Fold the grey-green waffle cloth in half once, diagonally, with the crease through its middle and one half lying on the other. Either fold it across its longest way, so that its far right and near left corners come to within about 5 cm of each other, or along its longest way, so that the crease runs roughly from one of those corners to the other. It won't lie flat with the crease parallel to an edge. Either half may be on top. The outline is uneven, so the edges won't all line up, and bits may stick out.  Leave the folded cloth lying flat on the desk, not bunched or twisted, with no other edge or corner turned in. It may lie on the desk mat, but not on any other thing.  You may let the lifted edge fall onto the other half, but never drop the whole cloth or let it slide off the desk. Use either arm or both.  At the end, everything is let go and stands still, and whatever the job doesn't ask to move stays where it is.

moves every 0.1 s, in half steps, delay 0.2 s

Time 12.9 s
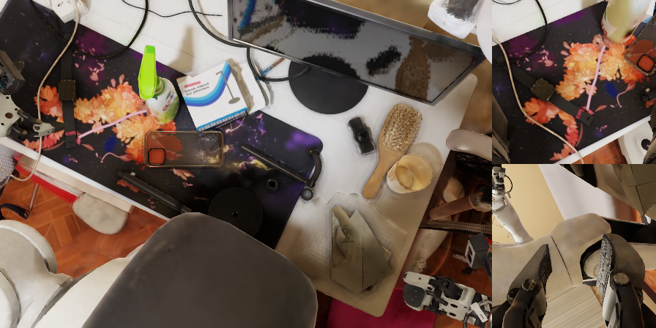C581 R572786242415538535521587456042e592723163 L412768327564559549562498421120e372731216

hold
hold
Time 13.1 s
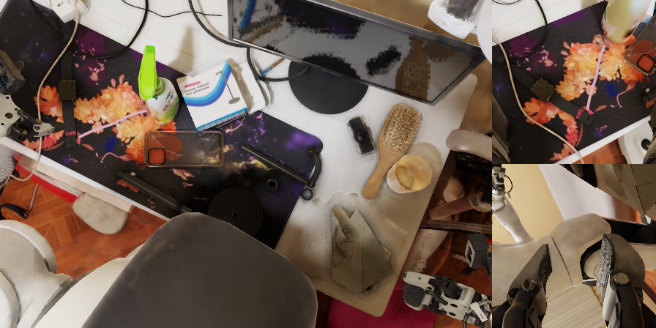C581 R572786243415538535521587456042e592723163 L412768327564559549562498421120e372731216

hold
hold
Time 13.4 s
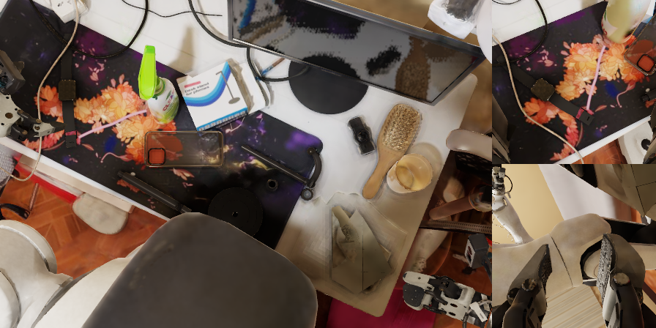C581 R572786243415538535521587456042e592723163 L412768327564559549562498421120e372731216

done
